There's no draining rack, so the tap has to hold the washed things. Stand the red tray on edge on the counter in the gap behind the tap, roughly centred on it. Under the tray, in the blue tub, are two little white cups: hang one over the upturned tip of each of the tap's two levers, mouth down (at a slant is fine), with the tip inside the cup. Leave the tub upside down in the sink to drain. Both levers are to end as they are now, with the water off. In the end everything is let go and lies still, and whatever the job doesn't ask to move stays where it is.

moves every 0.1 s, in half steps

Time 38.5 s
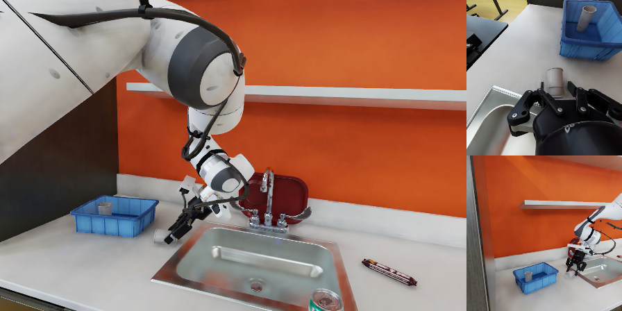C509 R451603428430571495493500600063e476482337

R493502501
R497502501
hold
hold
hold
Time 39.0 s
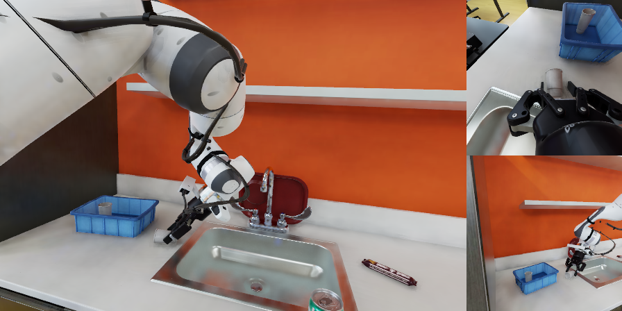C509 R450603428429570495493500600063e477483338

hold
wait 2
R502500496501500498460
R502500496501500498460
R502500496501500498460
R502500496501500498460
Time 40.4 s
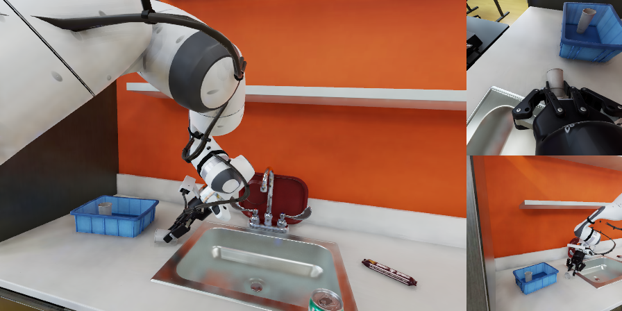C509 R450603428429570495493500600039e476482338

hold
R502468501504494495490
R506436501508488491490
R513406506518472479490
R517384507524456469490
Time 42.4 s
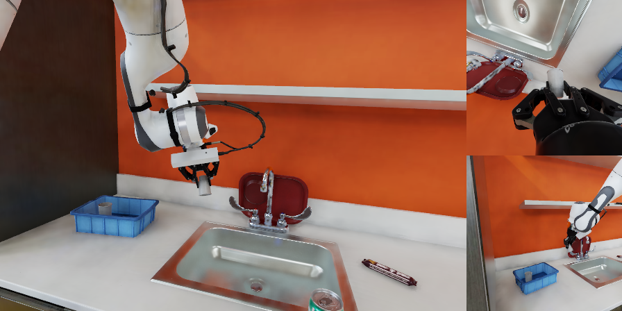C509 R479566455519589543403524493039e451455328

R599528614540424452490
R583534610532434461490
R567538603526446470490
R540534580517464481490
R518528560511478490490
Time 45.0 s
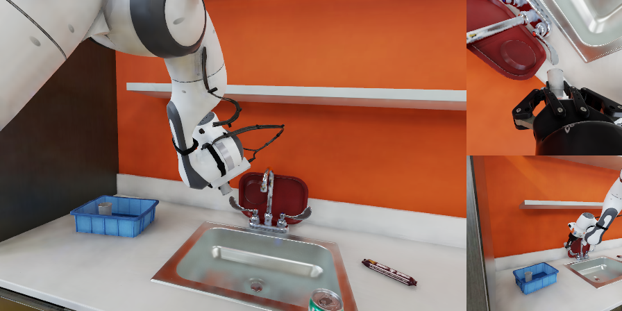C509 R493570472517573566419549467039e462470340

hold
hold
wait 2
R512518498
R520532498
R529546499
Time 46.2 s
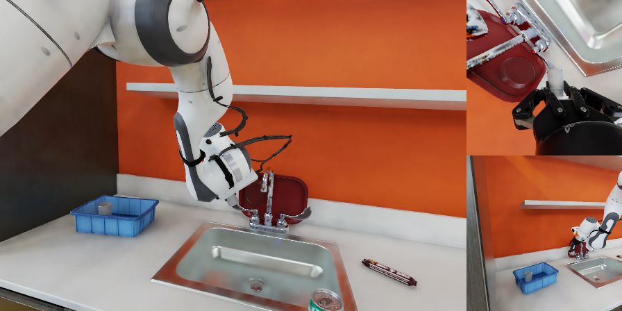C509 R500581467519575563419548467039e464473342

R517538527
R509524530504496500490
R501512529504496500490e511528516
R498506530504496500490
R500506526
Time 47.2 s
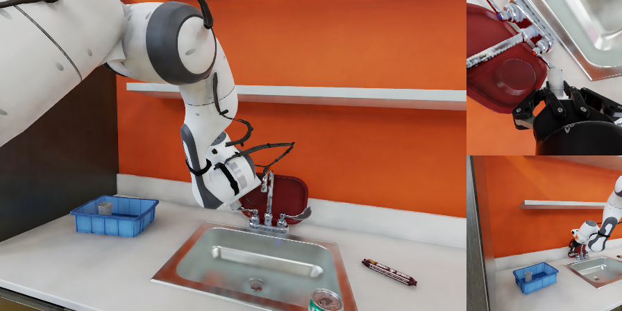C509 R503584471518574565420549466039e466479345

R496500500
R494500499
R494500499
R494500499
R494500499
R494500499
R494500498
R494500498
R494500498
R494500498
R494502498
R494502498
R494502498
R494502498500500500527
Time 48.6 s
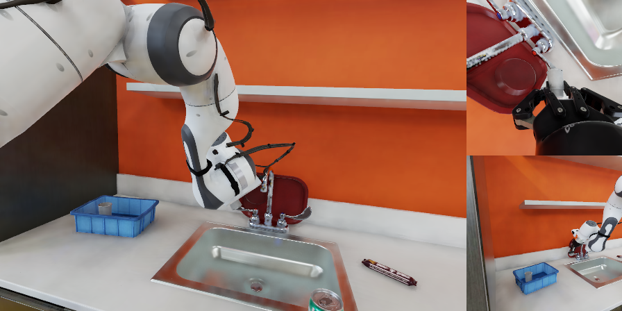C509 R503584471518574565420549466039e467479345

R494502498500500500527
R494502498500500500527
R505500498498502499520
R516494498499504497510
R520494498
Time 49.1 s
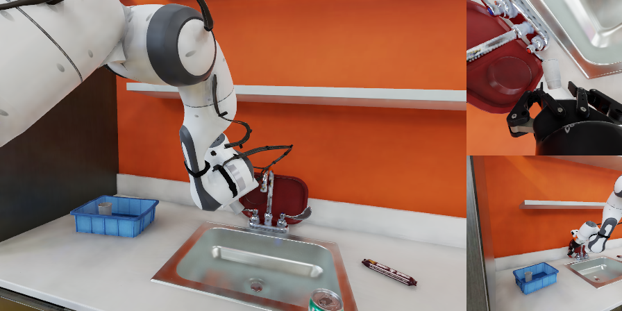C509 R500585471516574566419548466066e466479346

R519492497
R513492501
R505490504
R500492504
R499496502
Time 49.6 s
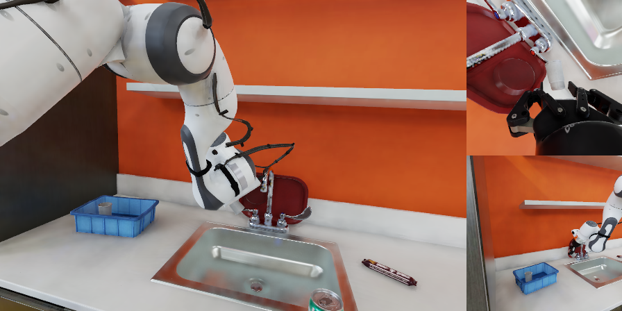C509 R502584471517573566419549467066e466479346

hold
R503502497
R498480475
R490454452
R465430424498512506500
R440414402497522512500
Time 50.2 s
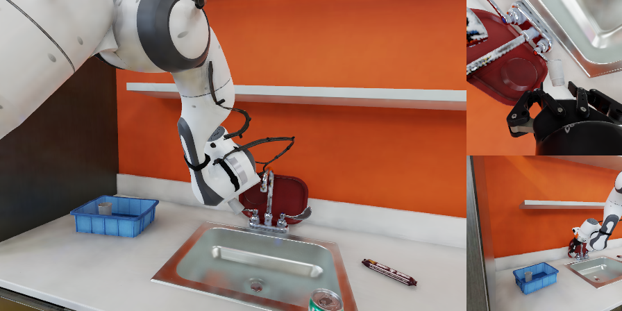C509 R501579467519573565418548469066e461473344

R399424396496546524500
R365440398495568537500
R342458402495582548500e340390438
R331474401490588553500
R340486396484588556500
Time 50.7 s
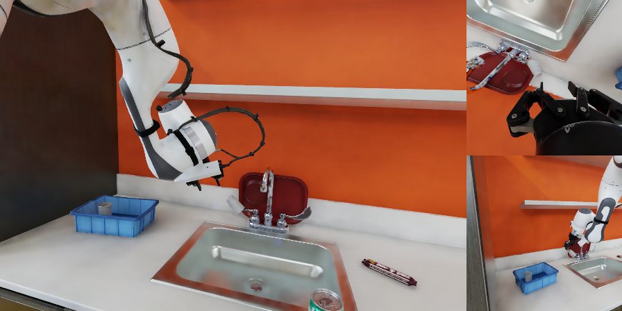C509 R479568455527580554404527508066e437455336

R354492394480584557500
R364494396476578561500
R368496402473574562500
R367502419470570565500
R371506436467566566500
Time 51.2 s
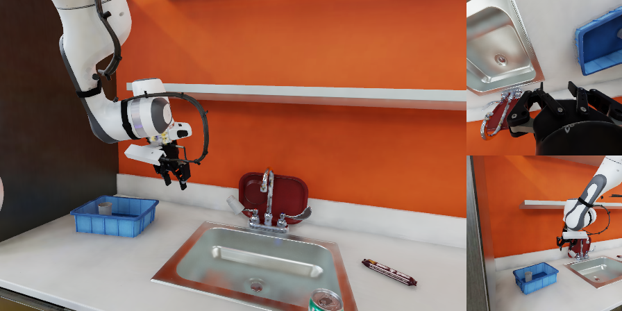C509 R452566441513595530417495555066e428447324

R373516467464564567500
R374524494462562568500
R372536530458558571500
R371548558455554574500
R370560579452552575500
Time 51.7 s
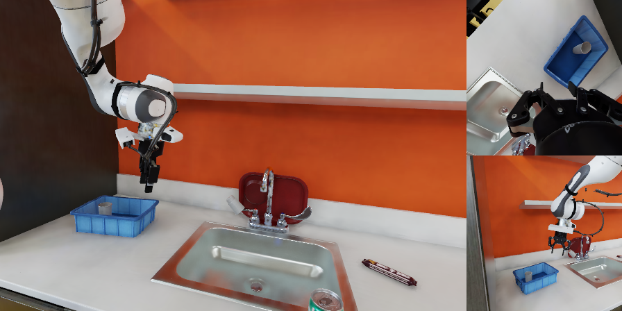C509 R428567439479597507451483585066e427449329

R370568594451552579500
R370568599453550580500
R371566601455550579500
R392552589462542568500
R413540576469534556500
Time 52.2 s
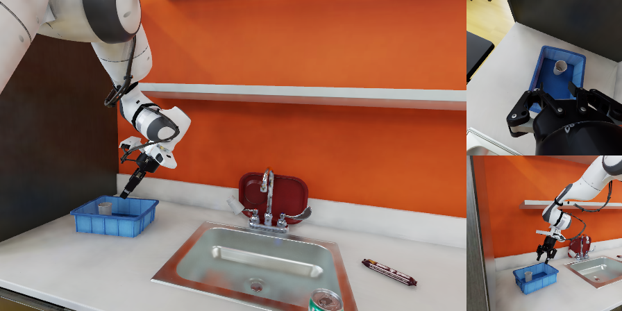C509 R405578451441580495486495599066e433464349

R446522555481520540500
R468506539491512527500
R482496527497506518500
R488490519498504514500
R490492513499502513500
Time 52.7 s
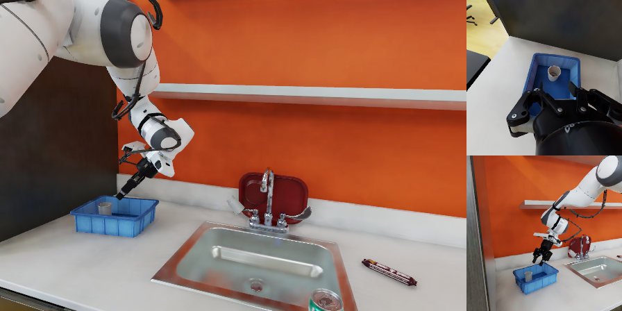C509 R401580456433574494492500600066e436471355

R491496511500502511500
R494500508501502509500
R498504506499502506500
R498504504
hold
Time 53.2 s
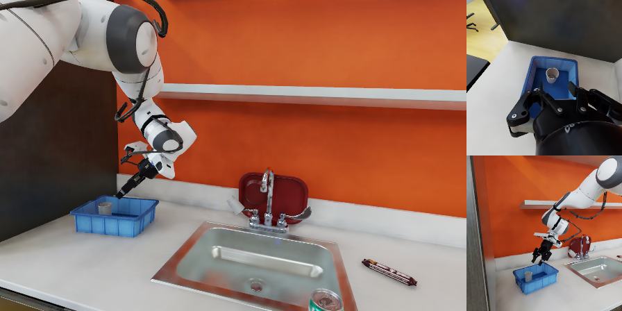C509 R400580457429571495494501600066e438473356

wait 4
R502500496
R502500496
R502500496
R502500496
R502500496
R502500496
R502500496
R502500496
R502500496
R502500496
R502500496
R500500496
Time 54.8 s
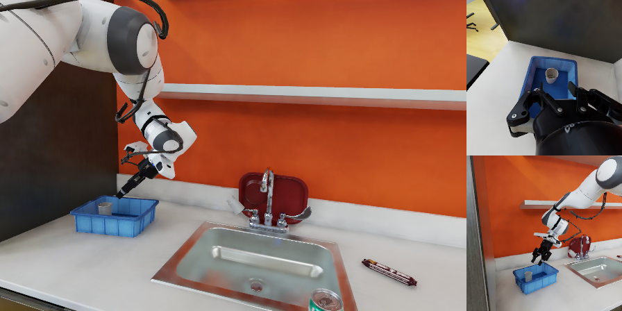C509 R400580457429571495493500600066e438473356

R500500496
R500500496
hold
hold
hold
hold
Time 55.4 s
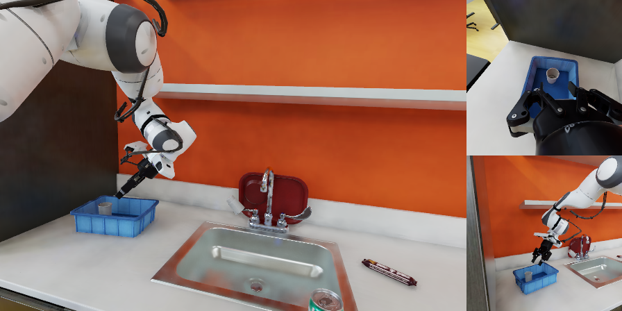C509 R400580457430571495493500600066e437473356

hold
R476524500
R453546497
R435566498
R426578505
R428578510
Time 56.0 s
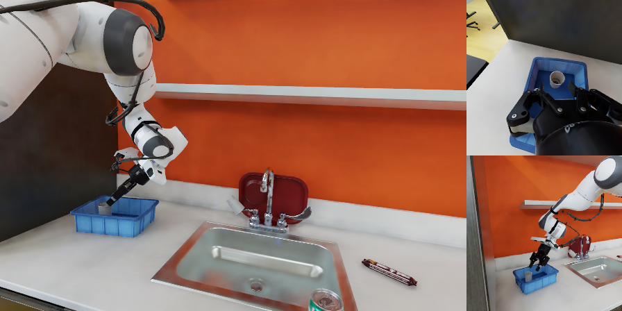C509 R392587454430571493491502600066e435474358

R435572514
R460550518
R479530519503504503500
R491514520503504503500
R497508523505504504500
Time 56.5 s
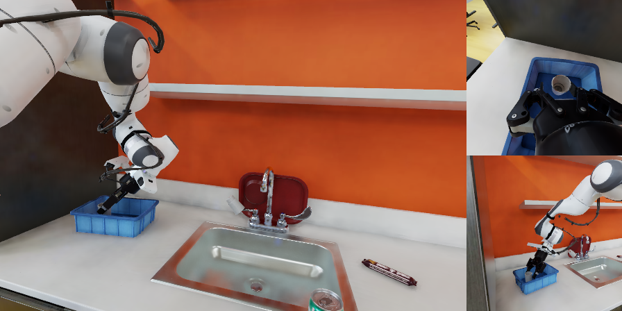C509 R386594453431571492491502600066e433477360

R497506523505504504500
R497506523505506504500
R498506521503504503500
R497506516
R498504510
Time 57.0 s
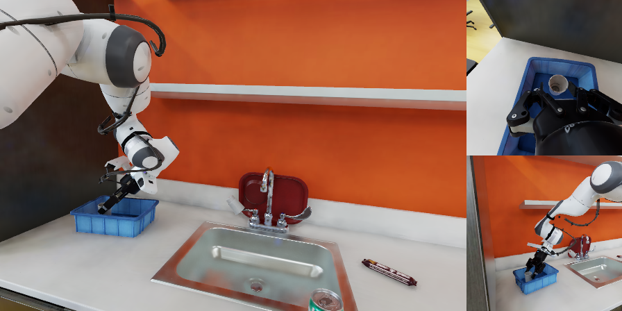C509 R385594455430571495493500600066e433478361

R499502506
hold
hold
hold
hold
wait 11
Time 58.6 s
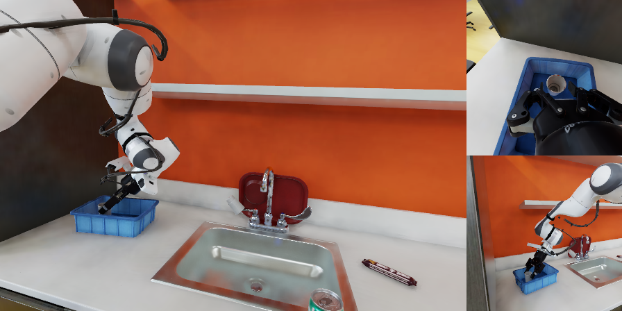C509 R385594456429570495493500600066e434479361

R502500496499500497460
R502500496499500497460
R502500496499500497460
R502500496501500498460
R499500497501500498460
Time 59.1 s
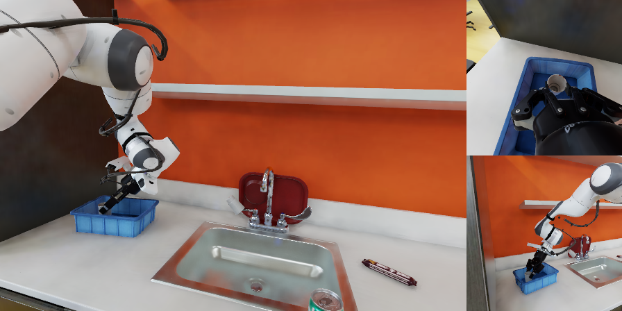C509 R385594456429570495493500600043e434479361

R499500497500500500460
R501500498500500500460
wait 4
R501468503
R499438502
R505394498500500496490
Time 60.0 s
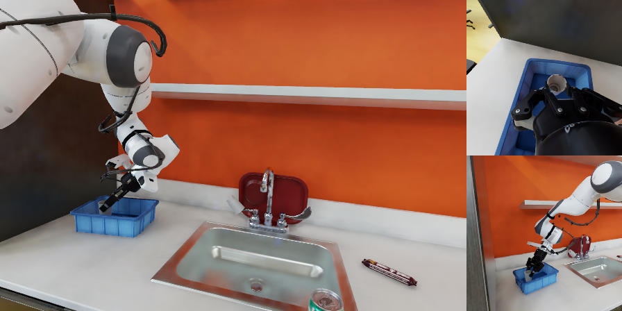C509 R386591457430571496493498600043e433476359

R511362490497500492490
R554386466497502466490
R595426445497502440490
R627468426500502419490
R640492423502504409490
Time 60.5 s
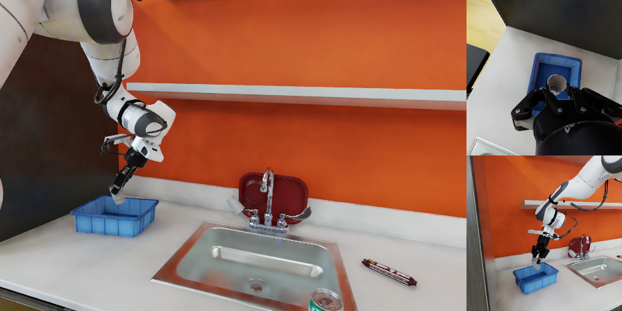C509 R401575452454589496491500600043e429462348

R640502423505504407490
R639506425507504407490
R635522425508504410490
R630536425509504413490
R621566426509504419490
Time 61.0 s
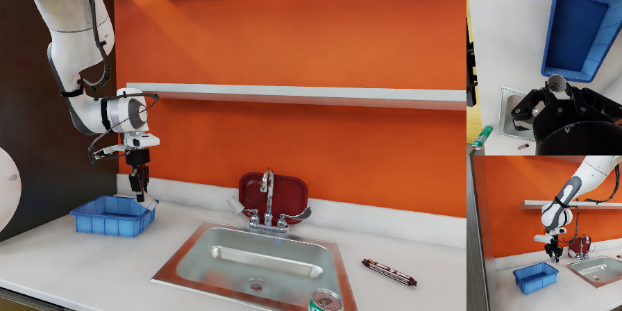C509 R429578439515599500491501600043e421453337

R614588427509504423490
R596598439508502436490
R582600450506502446490
R554592475505502463490
R533582495503502477490
